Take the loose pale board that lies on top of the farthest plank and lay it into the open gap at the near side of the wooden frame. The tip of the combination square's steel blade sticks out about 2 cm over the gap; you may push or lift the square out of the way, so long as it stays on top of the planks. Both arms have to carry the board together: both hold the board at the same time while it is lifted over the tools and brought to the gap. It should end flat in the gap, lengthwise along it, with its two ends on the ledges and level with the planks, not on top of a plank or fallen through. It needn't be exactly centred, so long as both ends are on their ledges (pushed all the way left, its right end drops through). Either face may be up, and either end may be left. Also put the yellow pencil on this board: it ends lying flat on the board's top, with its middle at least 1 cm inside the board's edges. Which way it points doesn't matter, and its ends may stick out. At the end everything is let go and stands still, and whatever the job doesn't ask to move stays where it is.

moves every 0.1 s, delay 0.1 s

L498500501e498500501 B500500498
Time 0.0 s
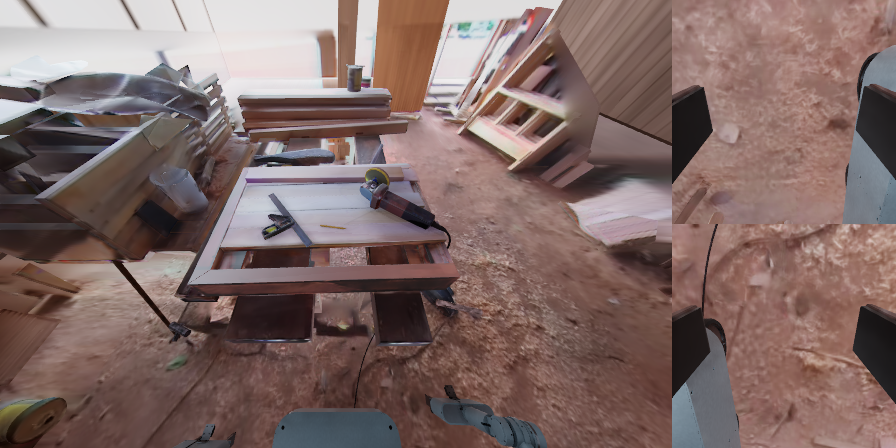C550 R597749236497599512600503497088e604625152 L396747211499599510600501500088e390614135

R498501497 L495500501500501499500e491500502
R498501498 L487498507500503499500e481501505
R499501498 L479496513500505500500e472501509
L472493519501505500500e465500513
L466490524501506499500e457498517
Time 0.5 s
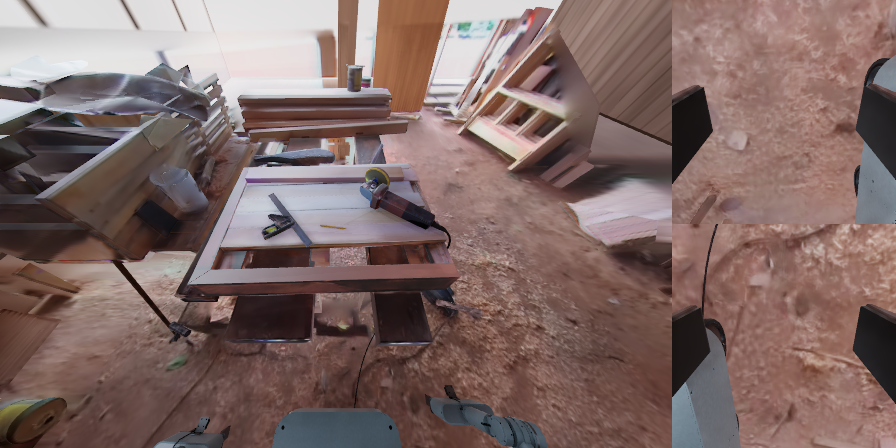C550 R597749236497599512600503497088e604625152 L388746217499599512600501496088e382615139

L461487530501508500500e451496522
L457482537501509500500e445493528
L455476542501510499500e441488533
L454470547502511500500e439483537
L457464551502512500500e439477541
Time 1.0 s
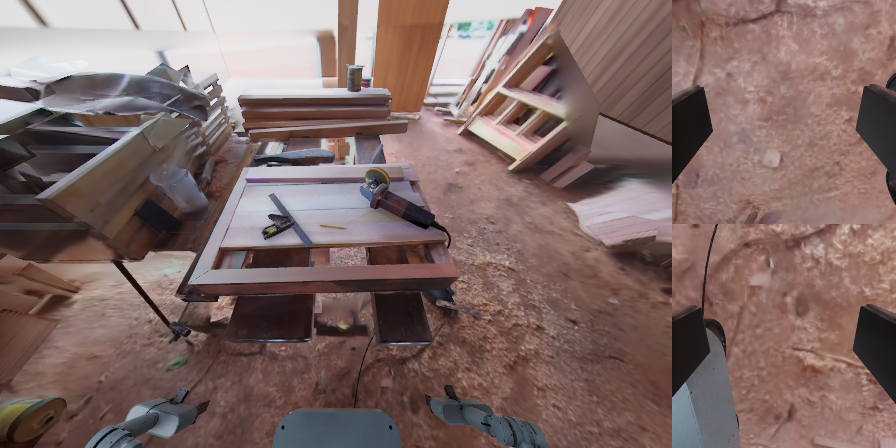C550 R597749236497599512600503497088e604625152 L363734240503599515598501479088e351609155

L459457554501513500500e439470547
L462450556501513500500e441463550
L467444555501514500500e445455552
L472439553501515500500e451448553
L479435550500515501500e458443553
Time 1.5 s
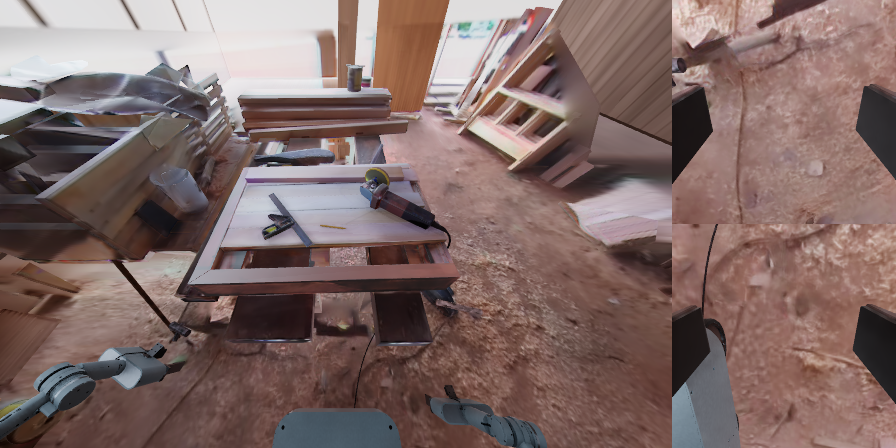C550 R597749236497599512600503497088e604625152 L345706270508598517590501456088e322588180

L485430547499515501500e464436554
L491428542499515501500e472431551
L497428536499514502500e480428548
L502429529498514502500e488427544
L506432522497513502500e495427540
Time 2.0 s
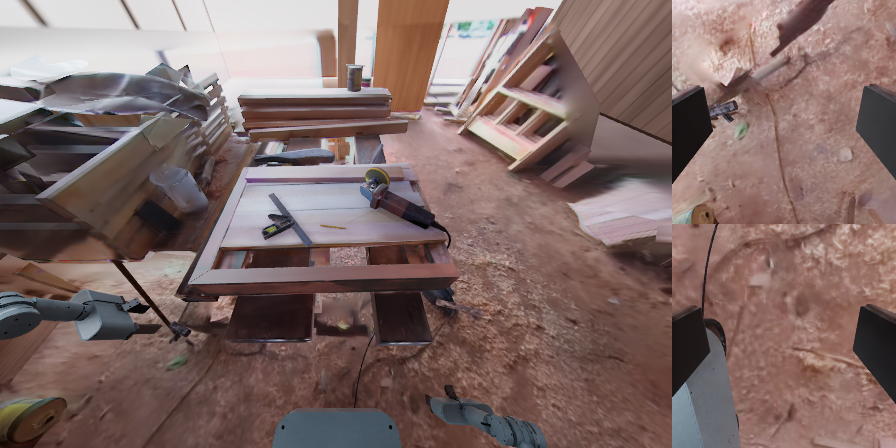C550 R597749236497599512600503497088e604625152 L342667293511598514575501434088e309554205

L510435516497512503500e502429536
L512440510496512503500e508431531
L514446506496511503500e513430530
L514450502496509503500e516437523
L515457499496508502500e517447517
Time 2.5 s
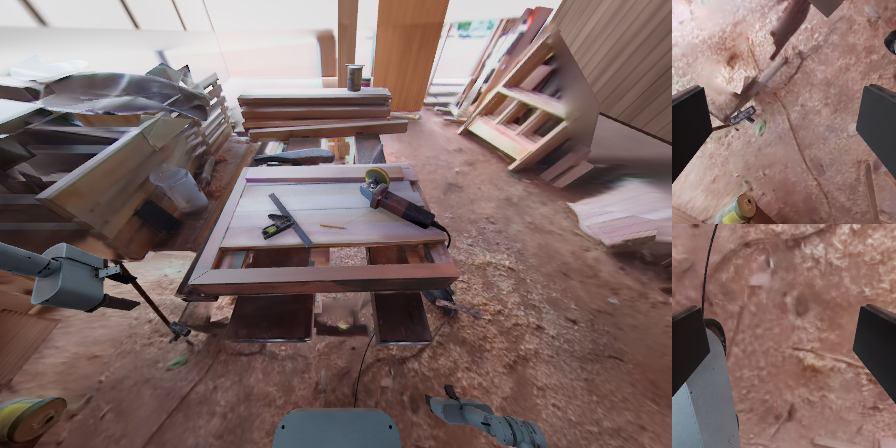C550 R597749236497599512600503497088e604625152 L349635299509599507560500420088e311520221

L513464496496507502500e518454513
L511471494497505502500e517462510
L509479494497504502500e514471507
L507485494497503502500e511479506
L503494495e506489503
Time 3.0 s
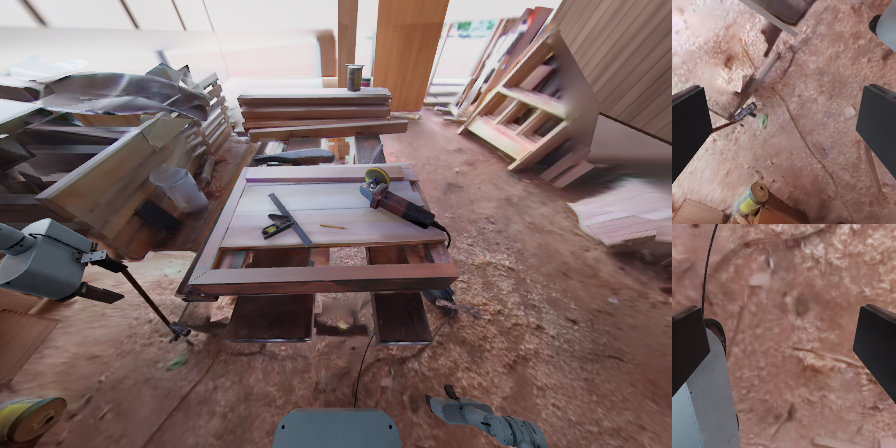C550 R597749236497599512600503497088e604625152 L356619298506600502552499414088e318501226

L500499496e502496501
L499502497
L500503497
L499503496
L499503496
L500502498
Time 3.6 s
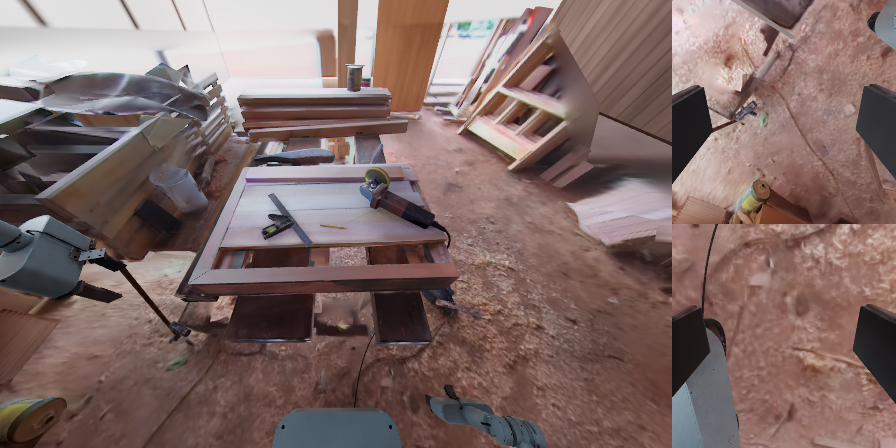C550 R597749236497599512600503497088e605625152 L356619298506600502551499414088e320499226

hold
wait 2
R507497501e504499500
R526491502500501499500e515497498
R553481505500501497500e530493497
R574468509501500496500e543488496
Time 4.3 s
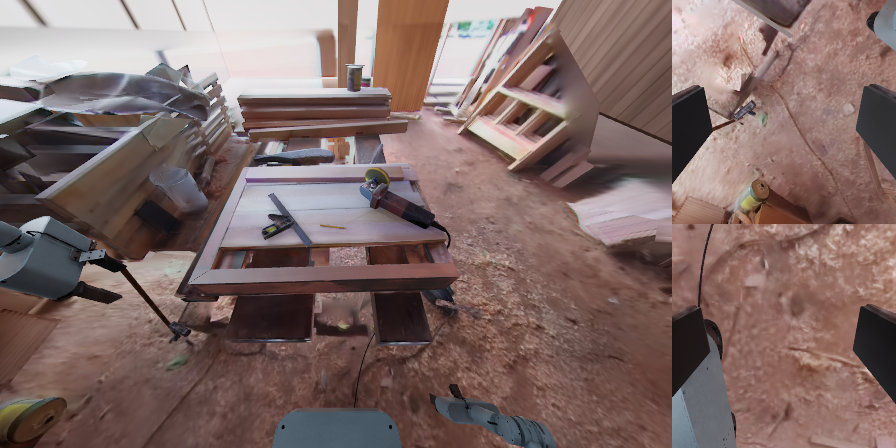C550 R604746237498599512600502496088e610623152 L356619298506600502551498414088e320499226

R588453515502499496500e555482497
R597437521502497496500e565475499
R593420528504494496500e570467502
R584403536505490496500e574457505
R568392539504485495500e574449512
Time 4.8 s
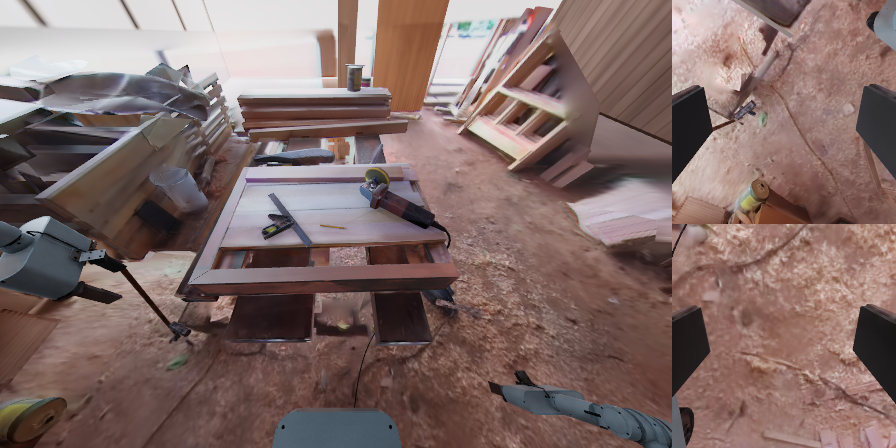C550 R649713248502599516600497503088e640610152 L356619298506600502551498414088e320499226

R543386538504480496500e570442517
R521384536503475496500e565436522
R500390529500472496500e558434529
R483401520498470496500e548435533
R472412510497469495500e540435534
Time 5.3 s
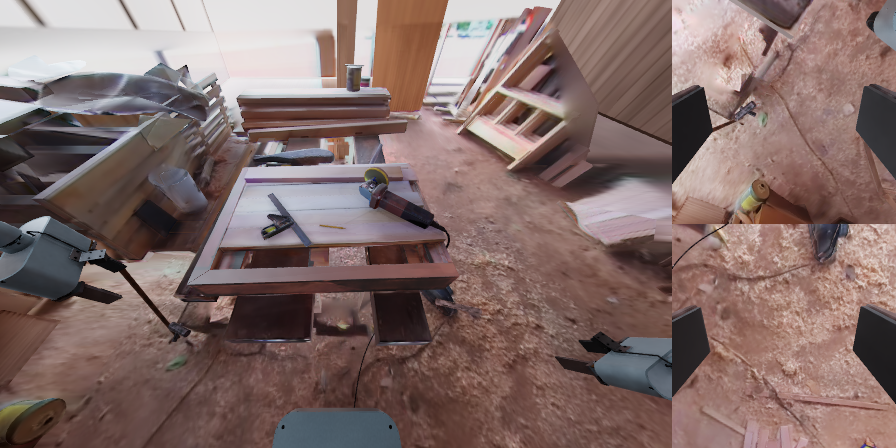C550 R663651273499598521588492547088e678577171 L357616298506600502553498415088e322496226

R466427500495470495500e530440534
R466443492494473495500e522448534
R471456490494478495500e515457529
R479471489495483496500e509469523
R489483494497489498500e504482512
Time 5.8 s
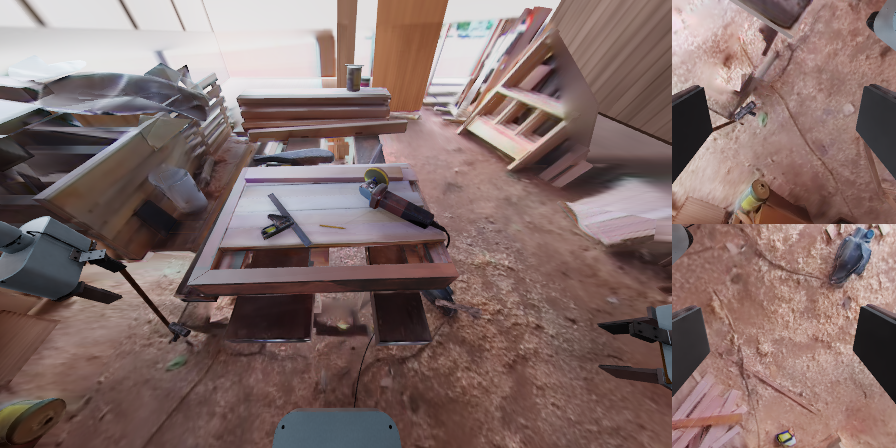C550 R645617270499600510553492585088e691549188 L357616298506600502553498415088e322496226

R496495497499496499500e501493504
hold
hold
hold
hold
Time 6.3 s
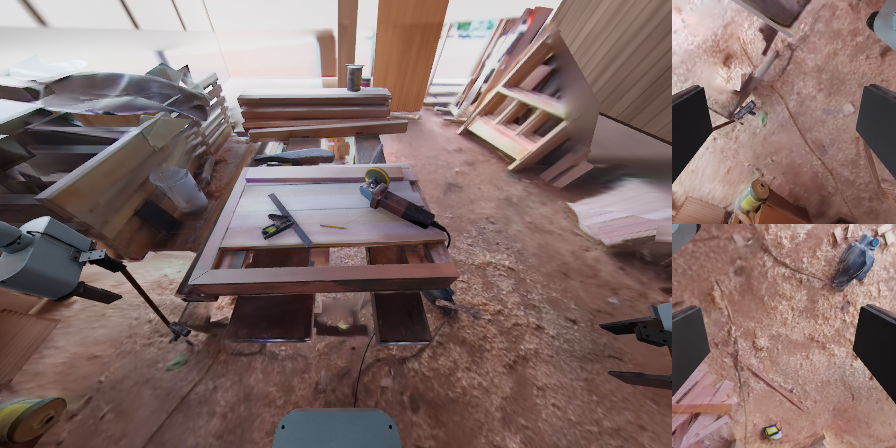C550 R642619262500600508551493586088e688549182 L356619298506600502551498414088e320499227

B505501501
B510502501
B515502501
B518503501
B519503501
B519504501
B519504501
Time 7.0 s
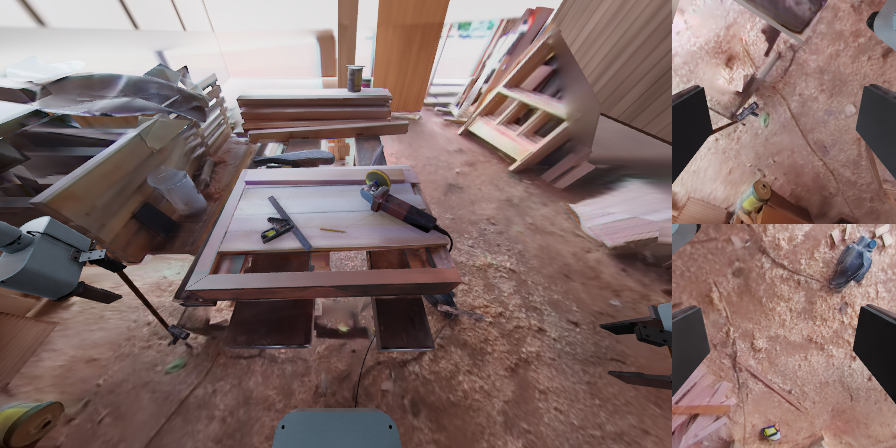C550 R641618265500600508551493586088e687548185 L355618300506600502552498414088e318498229

B519504501
B519504501
B519504502
B519504501
B519504501
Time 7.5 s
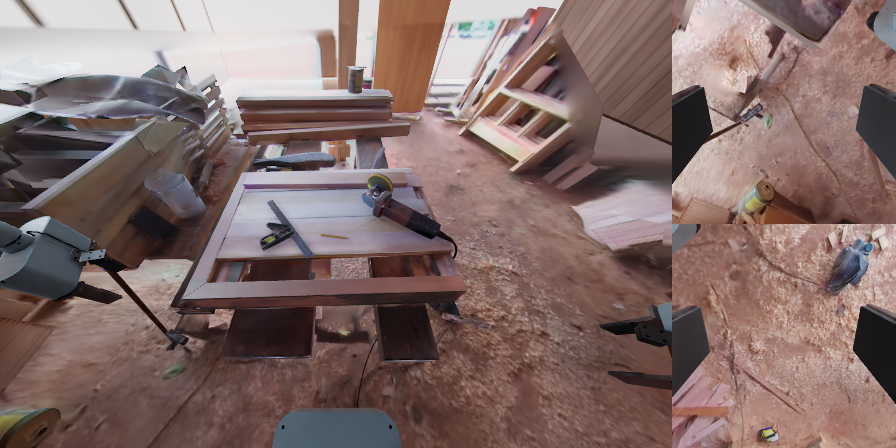C550 R645619262500600508551493586088e691549183 L359619299506600502551498414088e322499228

B520504501
B520504502
B520504502
B519504502
B519504501
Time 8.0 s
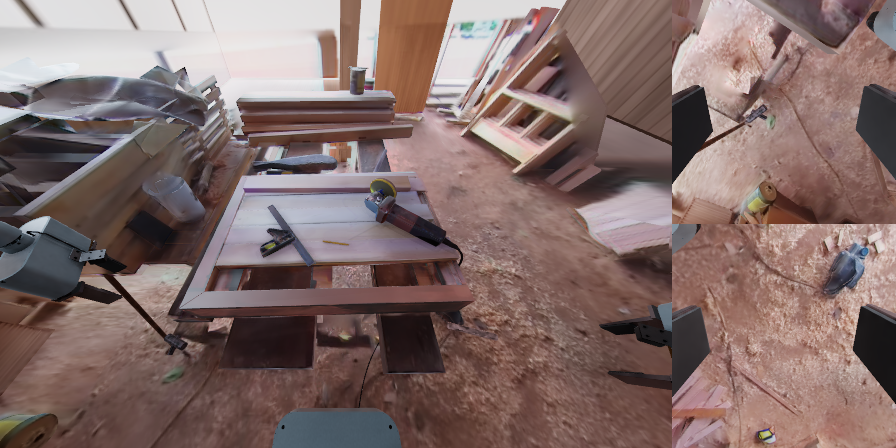C550 R648614265500600508550493586088e694543186 L361614299506600502552498415088e325494227

B519504501
B519504501
B519504502
B519503502
B519503502
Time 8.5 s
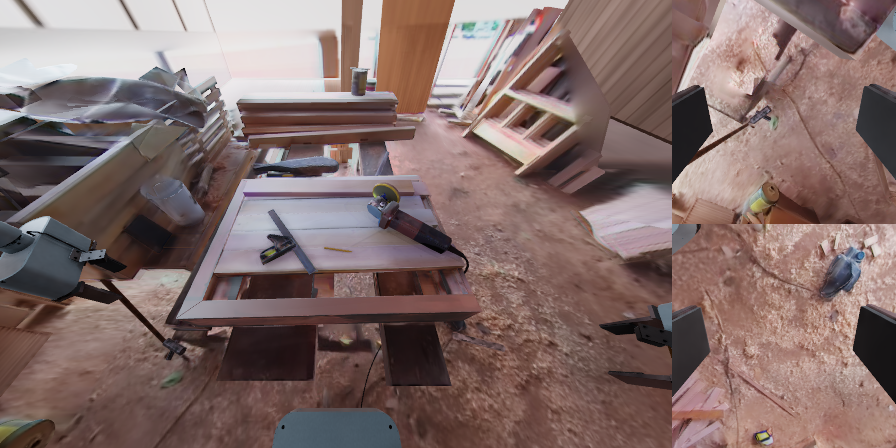C550 R644618265500600508551493586088e691548185 L358618299506600502552498415088e322499228

B519503501
B519504501
B520504501
B520504502
B520504502
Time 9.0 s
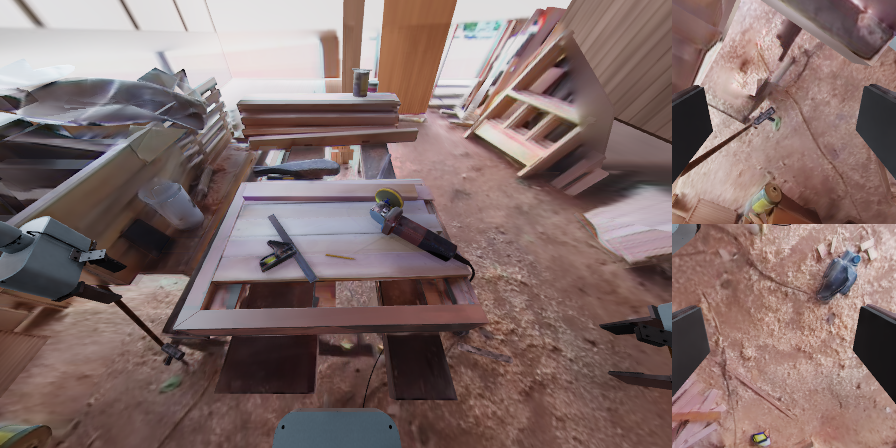C550 R645617261500600508551493586088e691547181 L359617296506600502552498414088e323498225

B519504501
B519504501
B519504501
B519504501
B519504502
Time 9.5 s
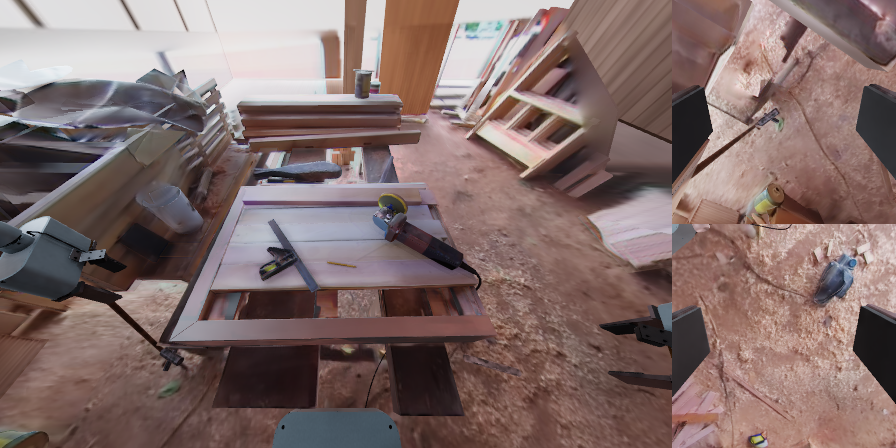C551 R643619261500600508552493585088e688549181 L357619299506600502551498414088e320499228

B519504502
B519504502
B519504501
B519504501
B520504501
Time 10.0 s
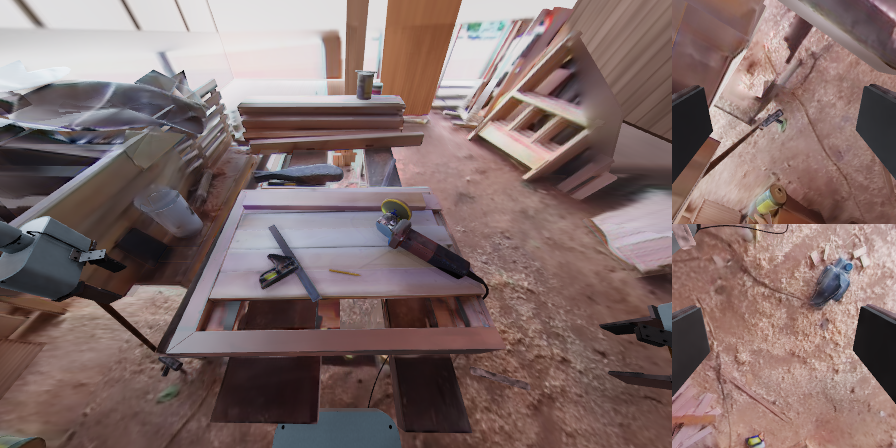C551 R642619261500600508551493586088e689549182 L356619296506600502552498414088e320499224

B520504502
B520504502
B519504501
B519504502
B519504501
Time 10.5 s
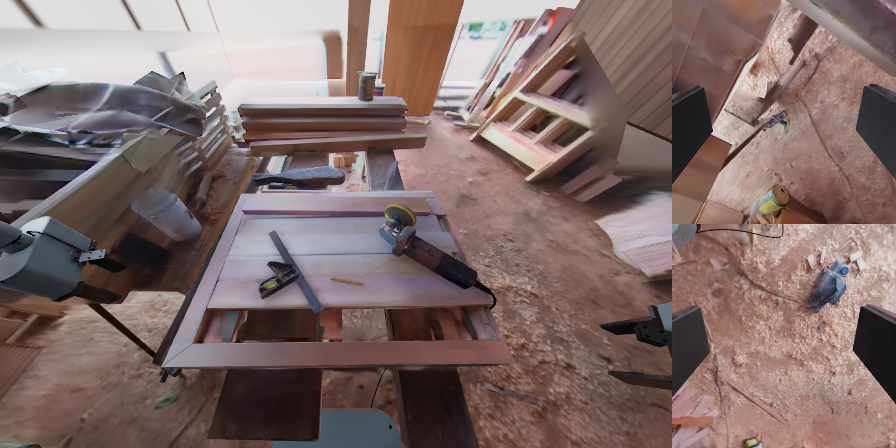C550 R644618262500600508551493586088e690548183 L358618298506600502551498414088e322499227

B519504501
B519504501
B514503501
B510502501
B505501501
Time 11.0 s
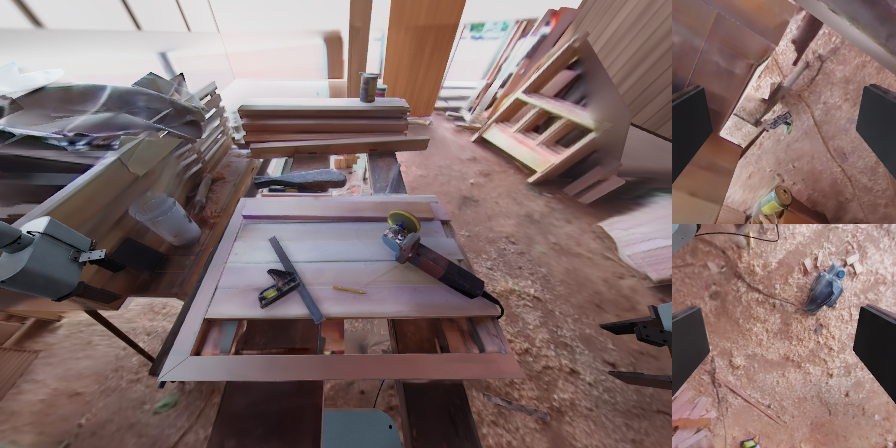C551 R645618261500600508551493586088e692548181 L358618295506600502552498415088e323499224

hold
hold
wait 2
L498498503500502501500e502498501
L496492511501505504500e507492508
L496484521502511507500e516484516
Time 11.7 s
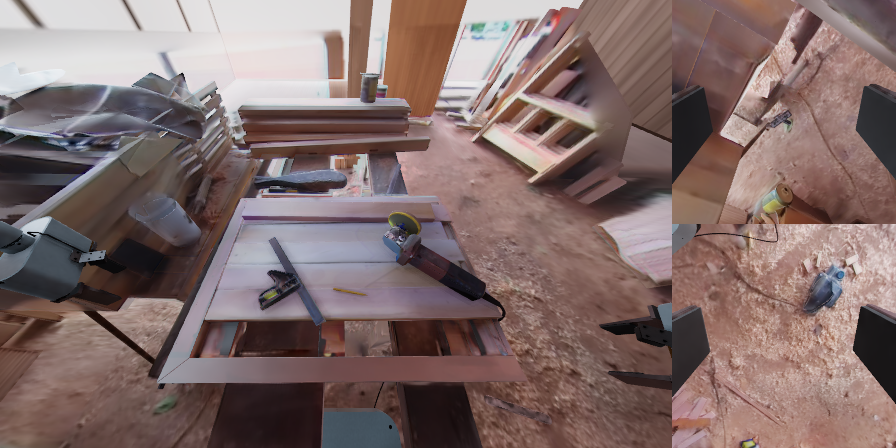C550 R642620261500600508552493585088e688550181 L356620299505600501549498413088e321499230

L500478532502517509500e525478526
L512475541502522511500e533477536
L530474548501527512500e542479545
L552477550500532510500e550485551
L578487546499536507500e556493555
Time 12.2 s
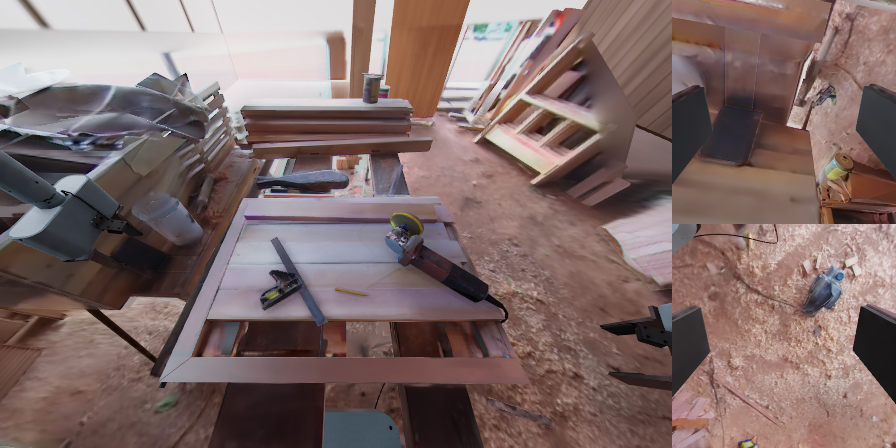C550 R642620261500600508552493585088e688550181 L367606322487599507503508400088e341490249

L598498536497538505500e559502556
L616508523495539502500e563512556
L624515505494538498500e560520550
L625519488493536496500e558526544
L615519476492532494500e552528536
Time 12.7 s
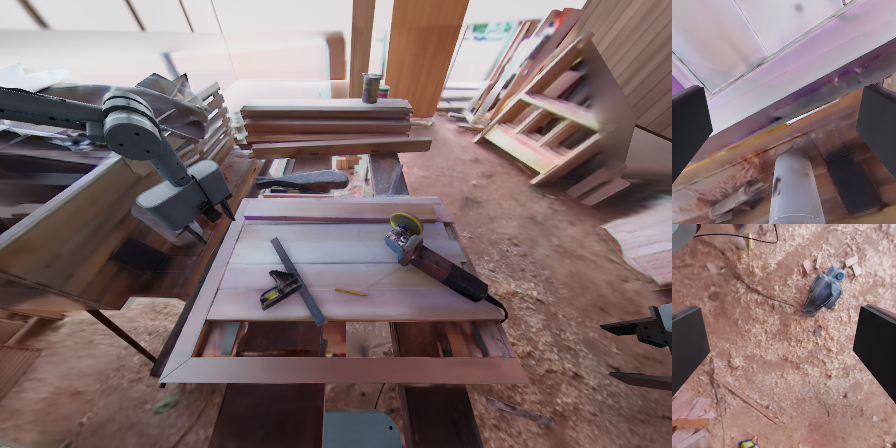C550 R642620261500600508552493585088e688550180 L427608331491599508438501422088e369494274

L598517470492526494500e544527528
L571512473494519495500e532522519
L543507481496512496500e519514510
L516502493499504498500e507504503
L502501499
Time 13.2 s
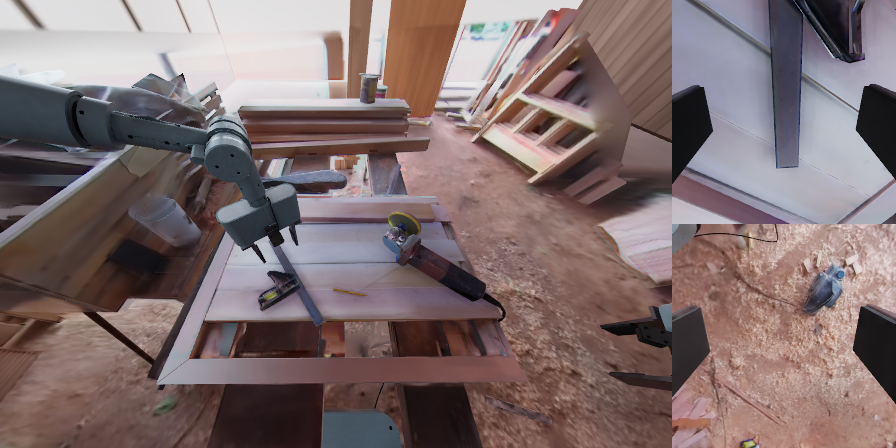C550 R642620261500600508552493585088e688550181 L459613320501600500417501444088e385503284

hold
hold
hold
L499506500500500500461
L499512500500500500461
L498515499499500500477
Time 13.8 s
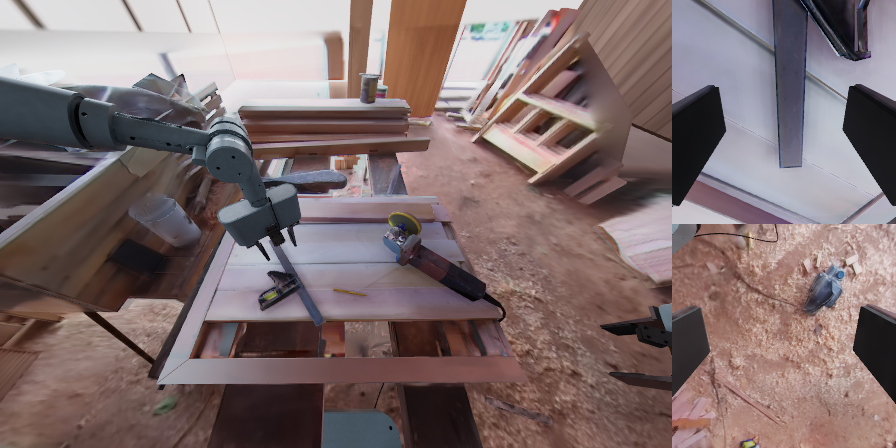C550 R642620261500600508552493585088e688550181 L459614321501600501417502444062e385504284

L498515499499499500495
L498510500
L499510500
L500513499
L499512499
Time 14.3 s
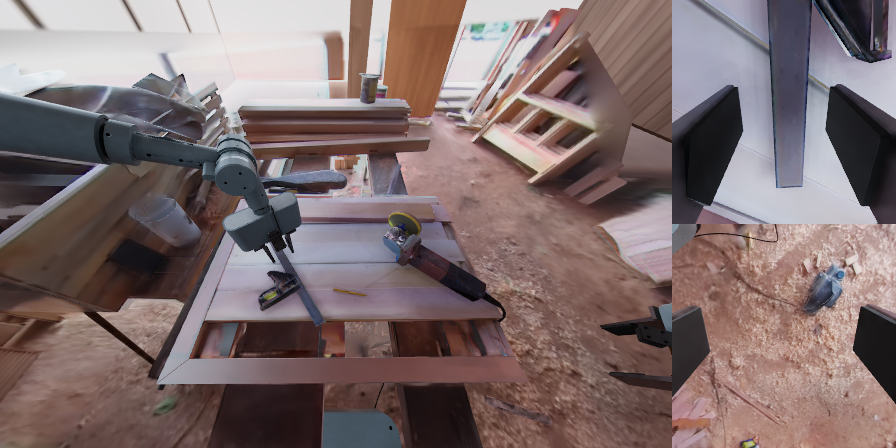C550 R642620261500600508552493585088e688550181 L459621321501600500418501443050e386507286

L499509499
L499507500
L500504500500500500460
L500501499500500500460
L500500499500500500467
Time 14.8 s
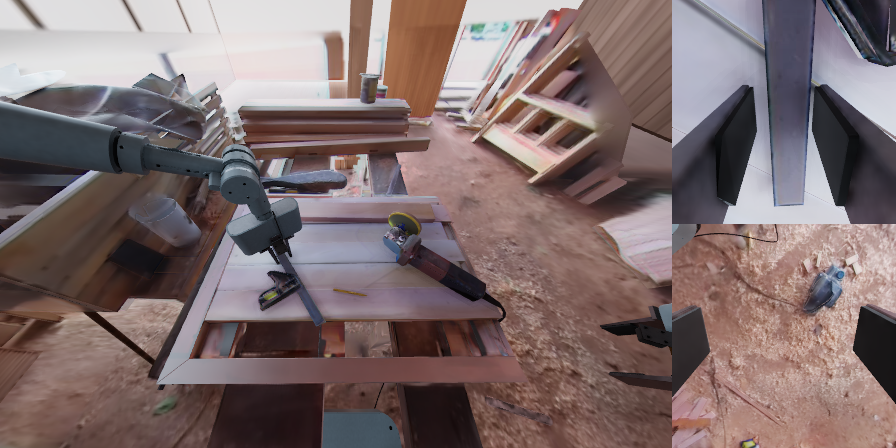C550 R642620261500600508552493585088e688550181 L459624321501600500417501444023e386509287

L499500500500500500478
L499500500500500500478
L500500500500500500478
L497500505500498500490
L494499511500495500490
L493499512500495500490
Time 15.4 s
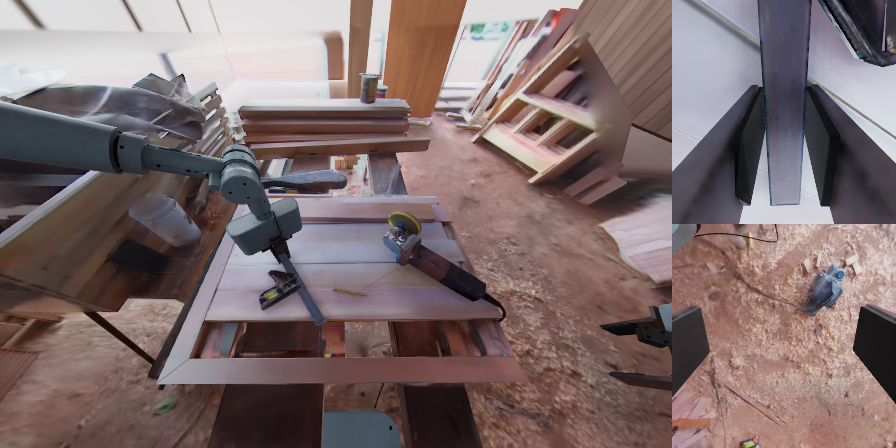C550 R642620261500600508552493585088e688550181 L458624322501600500419501442023e386509287

L493500512500495500490
L493500513500495500490
L495500510500496500490
L497500505500498500522
L499500501500499500522
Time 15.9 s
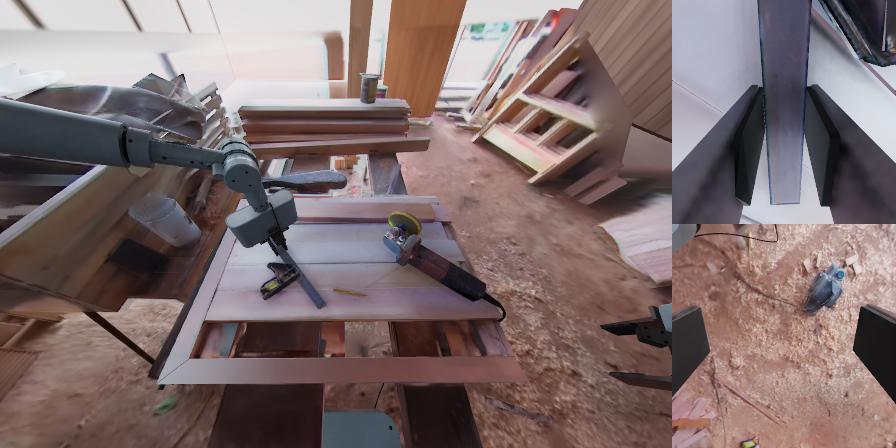C550 R642620261500600508552493585088e688550181 L455625327501600500423501436026e386510287

L500500500500499500514
L499500500
hold
hold
L500494500500500500508
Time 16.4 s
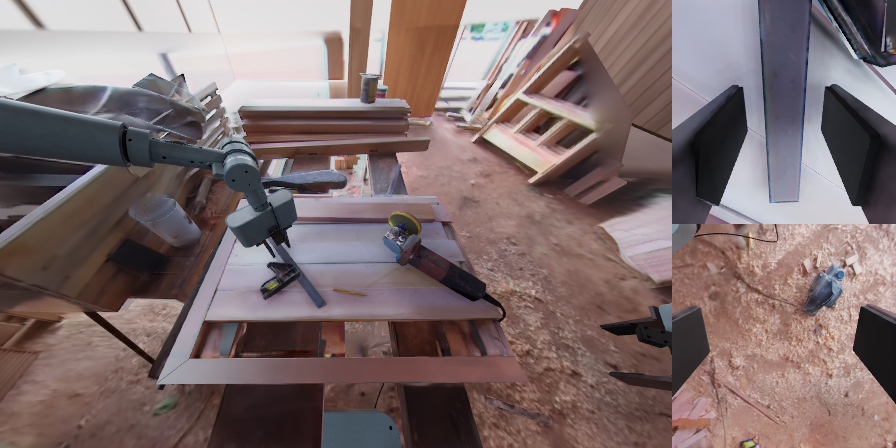C550 R642620261500600508552493585088e688550181 L455624327501600500423501436044e385510287

L500488500500500500508
L499486501
L500488500
L500487500500500500536
L499486501500500500536
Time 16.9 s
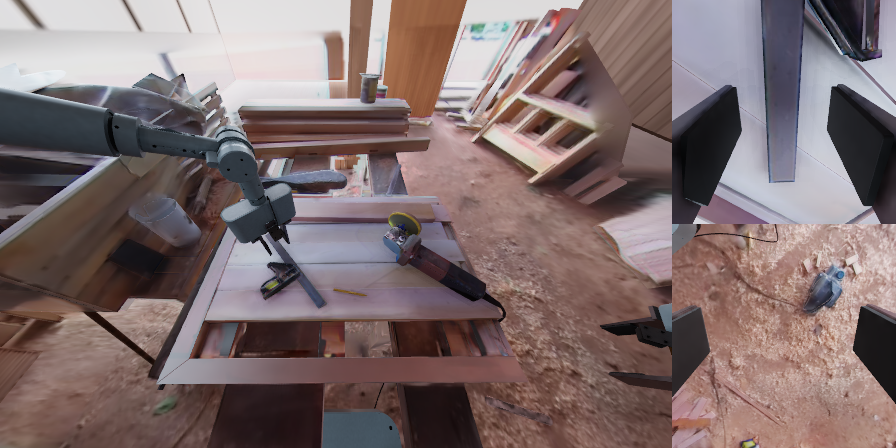C550 R642620261500600508552493585088e688550181 L455619327500600500424500435060e385508286

L500486501500501500519
L500486500
L500487500
L500494501
hold
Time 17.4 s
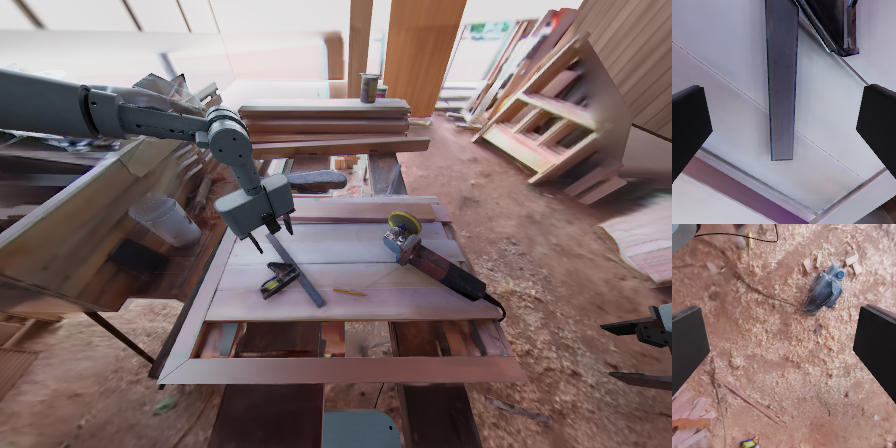C550 R642620261500600508552493585088e688550181 L455612327500600500423500436088e385505285

hold
hold
L500500503501498500500e502500500
L503501512501492501500e509503503
L507502524500485501500e519507506
L511503533500480501500e527511508
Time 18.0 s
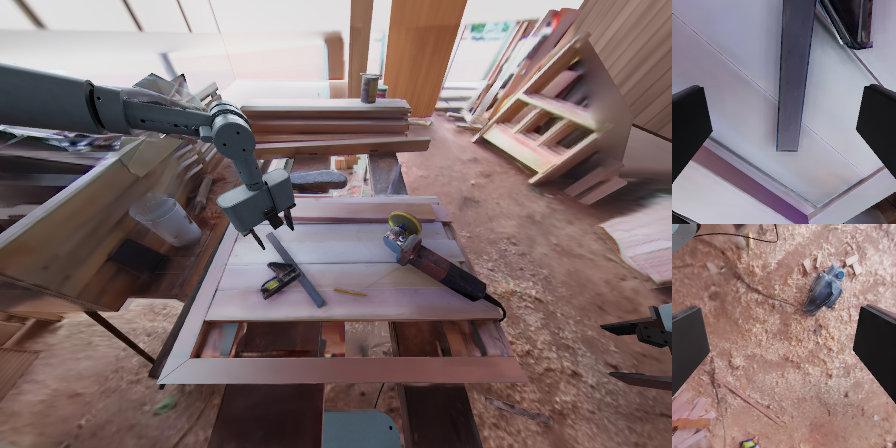C550 R642620261500600509552493585088e688550181 L456612332500600501429501429088e387505285

L513503538501475501500e532514509
L516503538502473500500e534515508
L518502537502473499500e536517507
L518501534502474499500e536518505
L518500529502476499500e534517503
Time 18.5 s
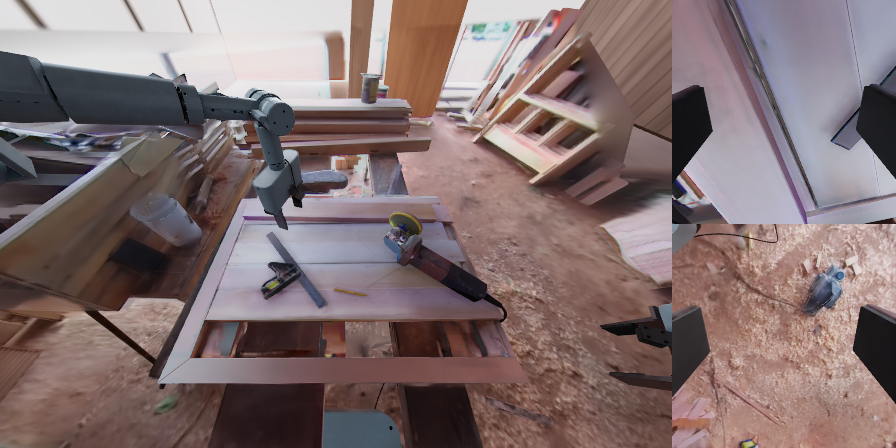C550 R642620261500600509552493585088e688550181 L464612354500600504475503403088e405513289

L516500524501479498500e530516502
L513500517501484498500e523512501
L508500509501491499500e514507500
L504500503e506503500
hold
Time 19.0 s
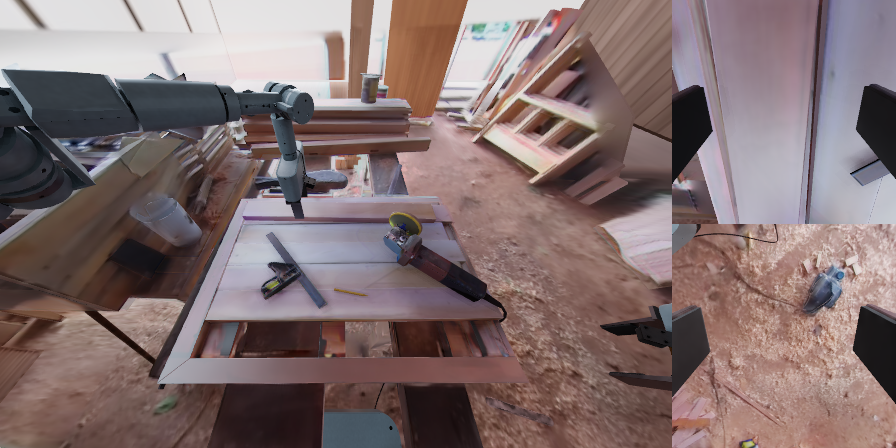C550 R642620261500600509552493585088e688550181 L470612361501600505499505400088e416518290

hold
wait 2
R502499501e501497502
R506497505498500499500e502490507
R511494510497499498500e504480516
R516490516497498497500e504472521
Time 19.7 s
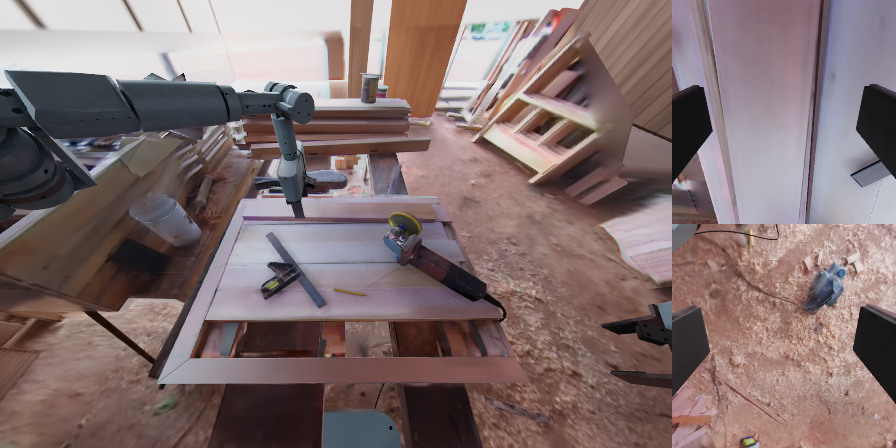C550 R645619263501600507551493586088e688545185 L470612361501600505499505400088e416518290

R519488522495498497500e503464529
R519486529495498496500e501458539
R517481539496497495500e497454546
R512479546496496495500e491453554
R504479554496495496500e484453561
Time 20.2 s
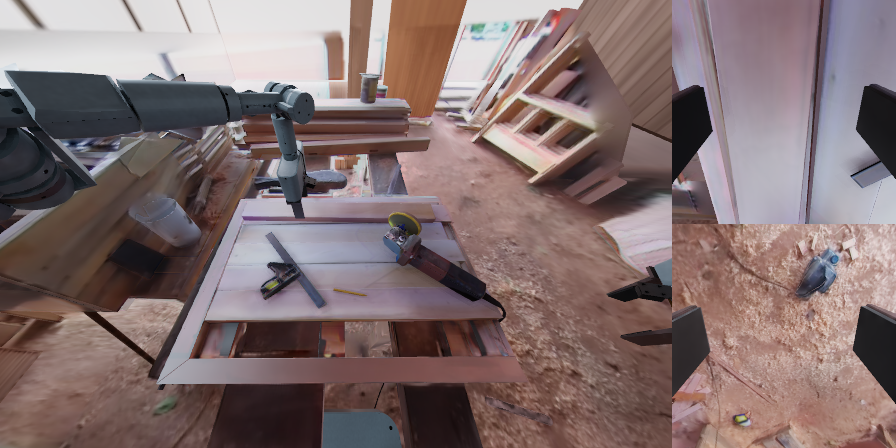C550 R653611278507600500548497588088e687527203 L470612361501600505499505400088e416518290

R495480560497494496500e477457566
R486481567499493496500e469462569
R472484571499492497500e460467573
R460489572499492499500e453475573
R445494573500490500500e446483573
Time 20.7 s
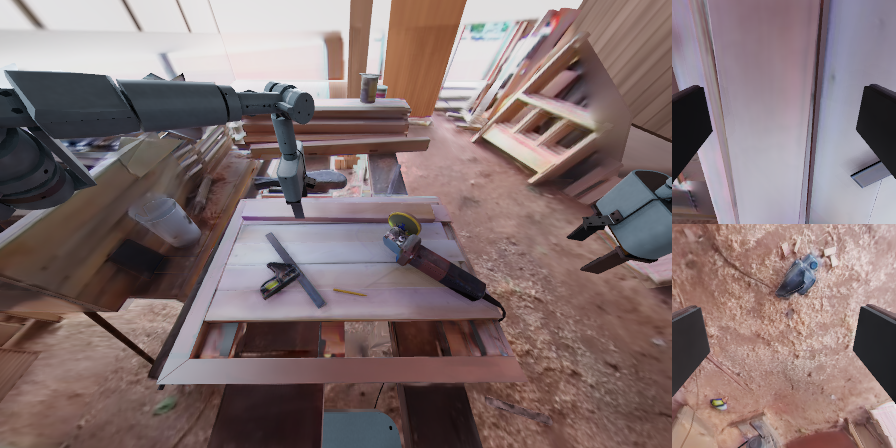C550 R645601313513599498537498593088e672507238 L469612361501600505499505400088e416518290

R437499569501490500500e442491567
R425504564501489502500e438498563
R419508557501489503500e437504556
R416511548501489503500e437509548
R417513538501490504500e441512540
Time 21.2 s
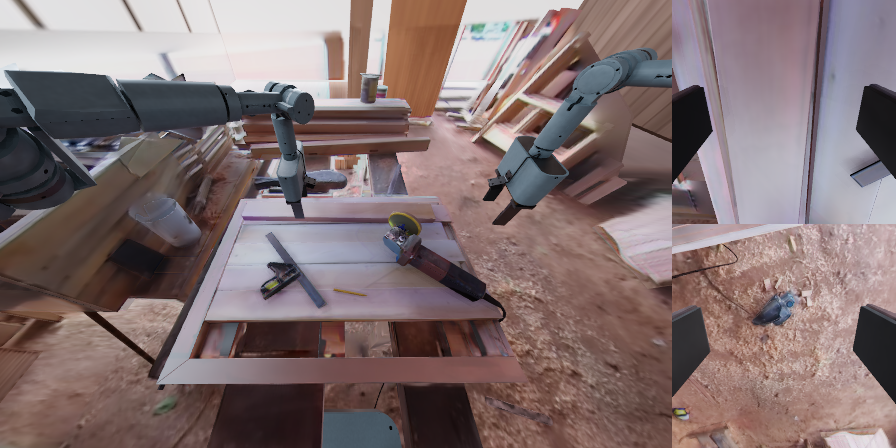C550 R604603350509600502516496599088e639504272 L469612361501600505499505400088e416518290

R421514529501491505500e446514531
R429513521501492504500e453514524
R443511514500494503500e462512517
R458508509500495503500e472509511
R475505504500497502500e485505505
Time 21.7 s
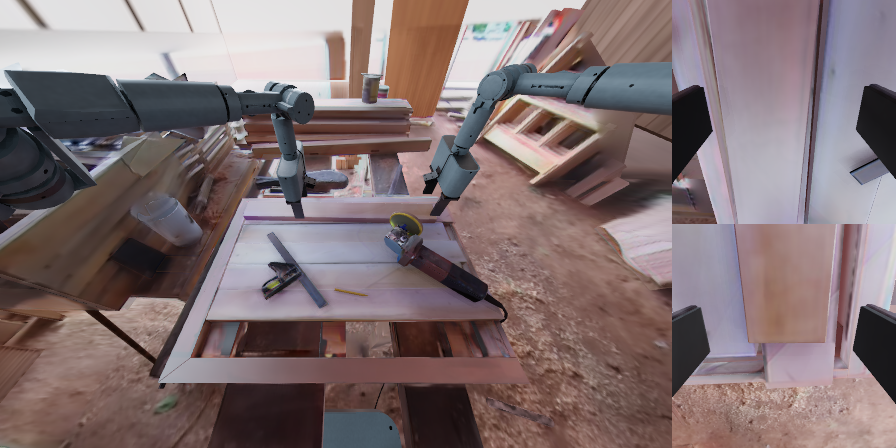C550 R570608361501600504503496600088e617510285 L469612361501600505499505400088e416518290

R492502501e495502502
hold
hold
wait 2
R503504500 L502503505500501500500
R505509500 L504506510500503500500
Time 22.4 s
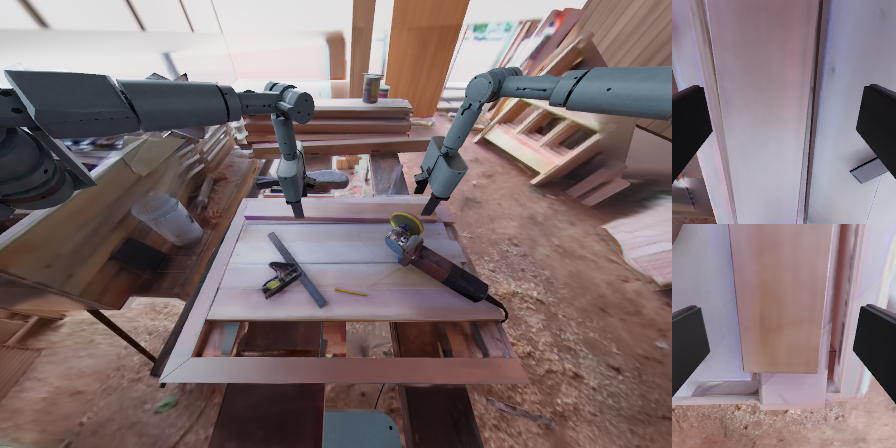C550 R568609361500600504503496600088e614512286 L470612362501600505499505400088e417520290

R507511500500501500500 L506507511500504500500
R505509500 L505506507
R503509500 L503508503
R501510500 L500510500
R501511500 L500511500
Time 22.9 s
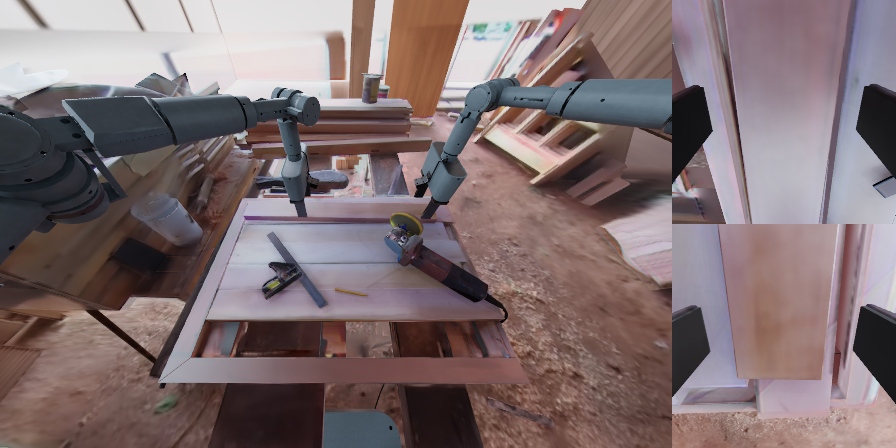C550 R569614361499600504503496600088e615514286 L471616366501600505496505400088e422525290

R500506500 L500506500
R500504499 L500505500
R500505500 L500505500
R501505500 L500505500
R501505500 L500505500
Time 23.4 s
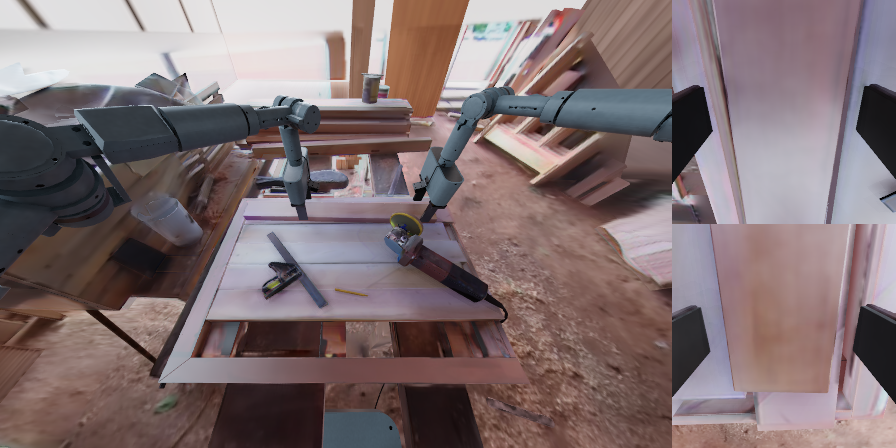C550 R569617361499600504503496600088e615515287 L471619366501600505496505400088e422527291

R500505500 L500505500
R500505499 L500505500
R500505499 L500504500
R500504500 L500504499
R500503500500500500460 L500502500500501500460
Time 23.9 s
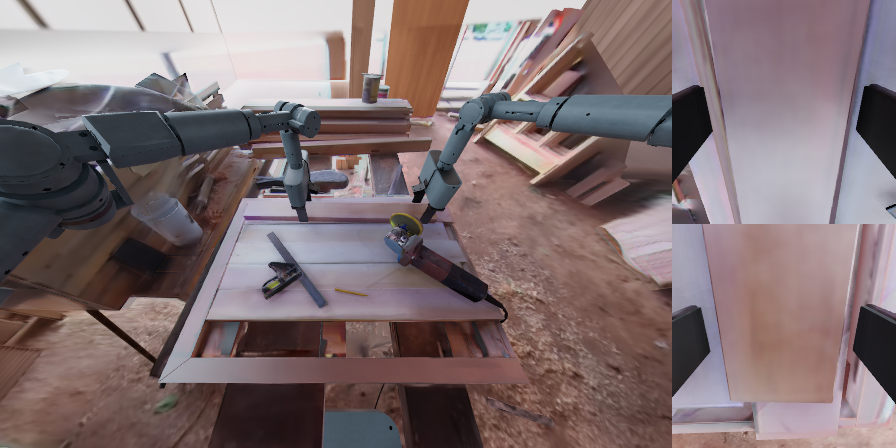C550 R570620361499600504503496600088e615517287 L471621366501600505496505400088e422528291

R500501500500500500460 L500501500500501500460
R501500500500500500460 L501500500500501500460
R501500500500500500460 L500500500500500500460
R500500500500501500460 L500500500500500501460
R500500500500501500460 L500500500500501501460
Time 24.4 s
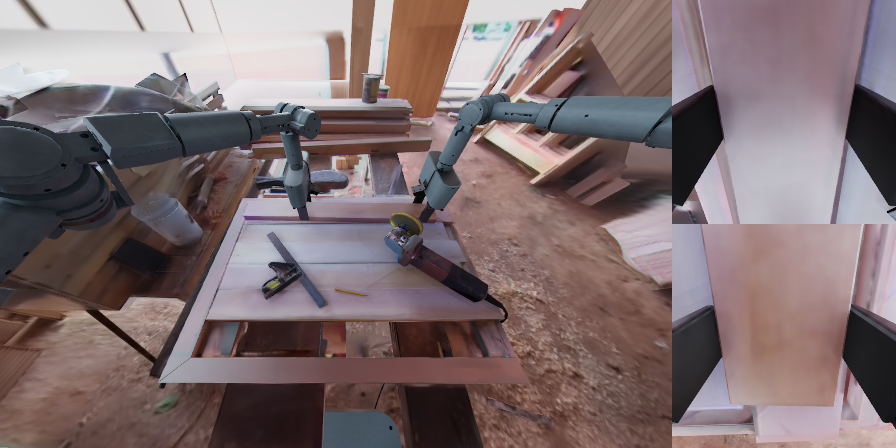C550 R569620361499600504503496600069e615517287 L472622365501600505496505400069e422528291

R501497500 L500497500
R500494500 L500494500
R500490500 L500490500
R500487500 L500487500
R500489500 L500489501
